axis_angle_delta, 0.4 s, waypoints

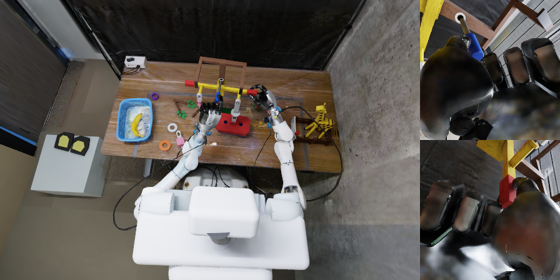R 581 -138 331, 11 96 26, -99 12 0, 20, tips -26 -146 237, -25 -175 239, -7 -144 142, 13 -145 137, 32 -150 128. L 508 27 382, 99 -11 4, -6 -16 98, 17, tips -30 155 229, -32 183 231, -12 152 144, 5 158 133, 24 163 123. Camera -47 28 1254, 36 2 -93, 6 -100 0

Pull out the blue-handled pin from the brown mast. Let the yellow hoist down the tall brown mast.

right rotation: -0.02 1.00 -0.07 0.1; gripper: 0.0; thumb: 0.0 0.0 0.0; index: 0.0 0.0 0.0
left position: 0.4 -0.4 -0.1; rotation: 0.17 -0.93 -0.33 0.7; gripper: 0.0; thumb: 0.0 0.0 0.0; index: 0.0 0.0 0.0
